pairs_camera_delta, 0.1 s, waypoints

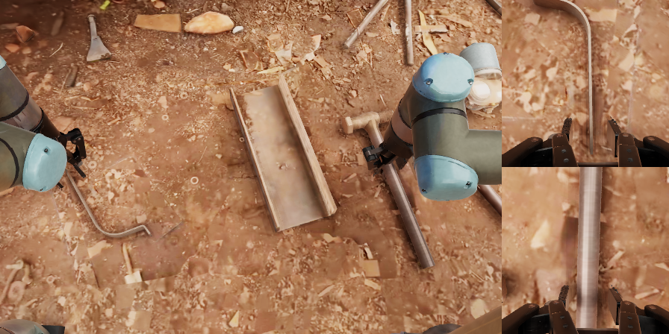R 275 -4 916, 1 39 92, -97 24 -8, 47. L -366 18 916, 15 57 81, -84 51 -20, 41. Camera 867, -2 -40 -92

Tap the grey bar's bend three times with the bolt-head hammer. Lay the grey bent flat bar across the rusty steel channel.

R: position x=+0 y=+1 z=+3 rotation rx=-0.1 ry=+0.1 rz=+0.0 grip=+1 | L: position x=+0 y=+1 z=+3 rotation rx=+0.0 ry=+0.0 rz=-0.1 grip=+1
